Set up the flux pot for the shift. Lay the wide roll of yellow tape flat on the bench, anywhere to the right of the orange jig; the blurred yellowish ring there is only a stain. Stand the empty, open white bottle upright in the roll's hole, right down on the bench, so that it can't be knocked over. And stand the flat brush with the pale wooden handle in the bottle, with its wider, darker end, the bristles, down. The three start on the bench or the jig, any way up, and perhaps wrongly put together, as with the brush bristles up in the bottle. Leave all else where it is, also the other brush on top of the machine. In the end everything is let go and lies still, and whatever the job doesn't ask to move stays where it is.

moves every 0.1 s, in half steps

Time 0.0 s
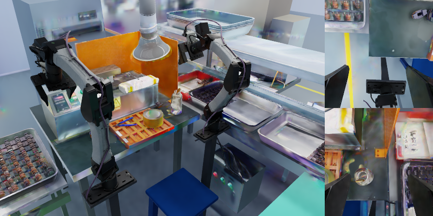C532 R530628588447554566578500563087 L391628477468587536577502564087

R499516494500496500500 L512508511502504501465
R500532490502492501500 L525516523503506502465
R499566477503484502500 L553530542508512503478
R496576468508476506500 L578530563514518508500
R495586462513470509500 L593530573522520511500
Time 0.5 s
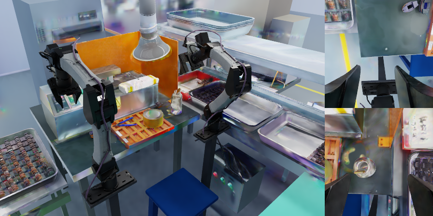C532 R531641584447559561576502565087 L399636482474589537582500557052

R488586465517466510500 L593530580525520513500
R485590465517464510500 L588534587526516511500
R481588467519462511500 L585534592526516511500
R482584470519462511500 L584536596527514510500
R482582470519462511500 L584534596527514510500
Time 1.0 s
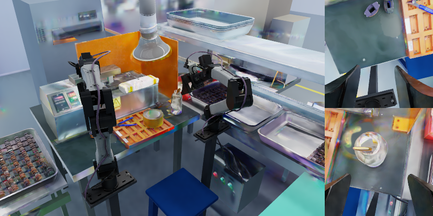C532 R532670574436559550564505577087 L423650498482585549593499536052

R482558477519466511500 L586530597530514509500
R483536486517472510500 L587528598531514507500
R482502497519478508500 L589530599531516507500
R485486504519484508500 L591536603528516505500
R487480505514488508500 L592542606527516504500
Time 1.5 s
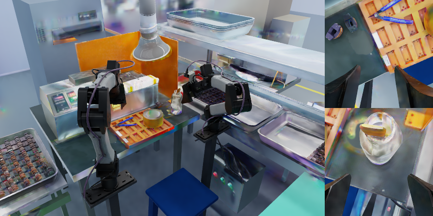C532 R531679571430555545556503583087 L444661514489579560598499518052

R489482502511490508500 L593544607527518504500
R492484501510492507500 L594542606528518502500
R492486501508492506500 L599538606528520502500
R493488500507494505500 L597536602528520502500
R494492501505496503500 L596536600528520502500
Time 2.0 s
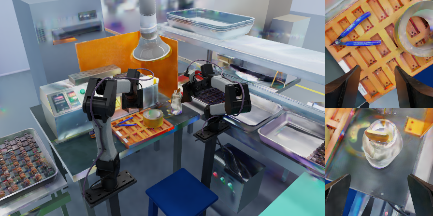C532 R530677571427552544553501585087 L462673529498575567600500503052

R497496500 L576524583526516501500
L559512569523512502500
L531492549519506501500
L516482536516502502500
L509476526513500502500
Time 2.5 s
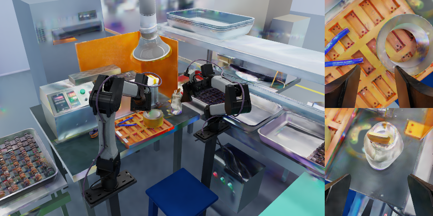C532 R530676571426551544552501585087 L472680537504570571600500495052

L508478523512500504500
L508480520510500502500
L508480520510502502500
L506482519509502501500
L504484515506500502500
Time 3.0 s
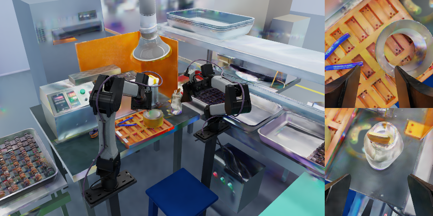C532 R530676571426551544552501585087 L473678539503568573600501495052

L503490510
L500496503
hold
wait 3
R494504508 L501510506
R486508517 L504518512
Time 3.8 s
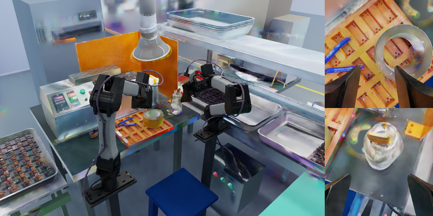C532 R530676571426551545552500585087 L473677540503567574600502495052

R472520529 L508534527
R458530539 L511542537
R450534543 L508546540
R448528546503508502500 L507546539505500496500
R455516547508508503500 L503536534507500497500
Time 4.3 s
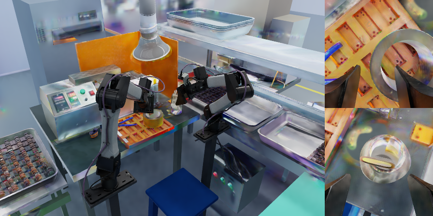C532 R522685575426554541549502587087 L475689545502569572600502495052

R460506543508510503500 L501528530507500497500
R471498538507508505500 L501518523507502497500
R478498528505508503500 L500512517
R485494521505506503500 L498506510
R489496512 L497504505
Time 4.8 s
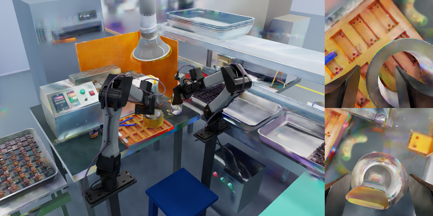C532 R518686580427552544552501586087 L476691549503566575600502494052

R493498507 L496504502
R495500504 L496506499
R494502501 L494508498
R494502501 L494508498
R496502502498502499460 L495508497497500498460
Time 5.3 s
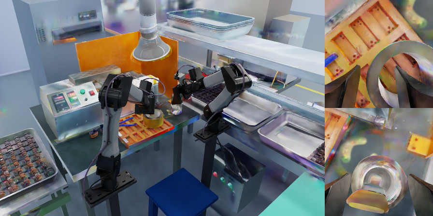C532 R518686580427552544552501585079 L475691549503566575600502495045

R498502503500502500460 L496508495497500498460
R498500503500502500460 L499510494497500498462
R500500503500500500460 L502508494496500499479
R500500503500500500460 L501508496496500499479
R500500500500500500460 L501508496497500500479
